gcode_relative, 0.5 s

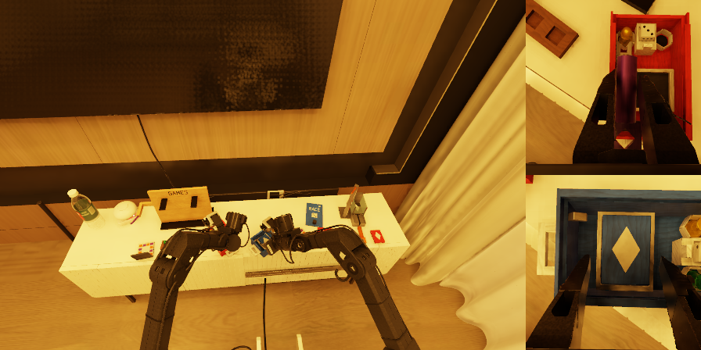R 478 -7 44, 50 39 -77, 60 -80 -2, 51. L 489 202 89, 59 40 -70, 55 -84 -2, 16. Camera -51 62 965, 70 -5 -71, -6 -100 1

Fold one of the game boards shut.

T1 G91 G1 X-38.8 Y-118.2 Z31.2 A1.1 B-1.3 C-1.3 S40.0
T2 G91 G1 X-34.2 Y97.1 Z7.7 A-1.0 B0.2 C2.8 S0.0
